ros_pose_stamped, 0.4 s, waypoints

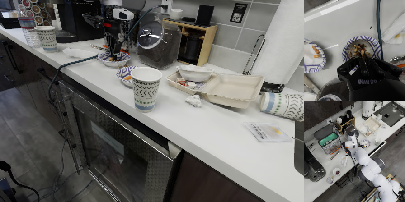R 666 -98 33, 0 1 -100, 30 95 1, 13. Camera 200 -692 299, 67 49 -56, 64 -77 9
pose: {position: {x: 0.6664, y: -0.0980, z: 0.0332}, orientation: {x: 0.153, y: 0.988, z: 0.005, w: 0.001}}
gripper: {position: 0.0127}

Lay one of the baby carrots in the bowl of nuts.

pose: {position: {x: 0.6664, y: -0.1001, z: 0.0342}, orientation: {x: 0.154, y: 0.988, z: 0.000, w: -0.003}}
gripper: {position: 0.0000}
